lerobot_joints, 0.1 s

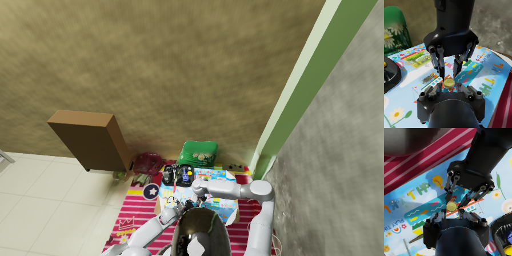R joints 32 72 -85 93 -5 -15 -67, 448 -25 28, 12 -7 -99, 46 89 -1, 29. L joints 56 -54 10 -108 -26 29 5, 441 -18 12, 56 -62 -54, -74 -67 0, 33. Camera -43 26 1274, 70 4 -71, 9 -100 3
{"right_j1.pos": 31.7, "right_j2.pos": 71.6, "right_j3.pos": -85.4, "right_j4.pos": 93.5, "right_j5.pos": -5.3, "right_j6.pos": -15.5, "right_j7.pos": -67.1, "right_grip.pos": 30, "left_j1.pos": 56.2, "left_j2.pos": -53.7, "left_j3.pos": 10.2, "left_j4.pos": -108.1, "left_j5.pos": -25.9, "left_j6.pos": 29.0, "left_j7.pos": 5.3, "left_grip.pos": 34}

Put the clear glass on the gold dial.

{"right_j1.pos": 32.4, "right_j2.pos": 73.0, "right_j3.pos": -84.3, "right_j4.pos": 88.1, "right_j5.pos": -4.3, "right_j6.pos": -11.0, "right_j7.pos": -68.0, "right_grip.pos": 37, "left_j1.pos": 56.2, "left_j2.pos": -53.7, "left_j3.pos": 10.2, "left_j4.pos": -108.1, "left_j5.pos": -25.9, "left_j6.pos": 29.0, "left_j7.pos": 5.3, "left_grip.pos": 28}
